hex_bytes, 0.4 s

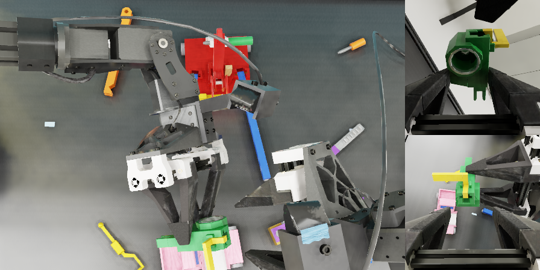R 42 477 35, -73 68 3, -20 -26 94, 46. L -16 525 40, 18 29 -94, -42 -84 -34, 38. Camera 780, -1 96 27, 100 1 0

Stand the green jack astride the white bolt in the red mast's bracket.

80080080080080080029C8018038047FB8097F7FFF
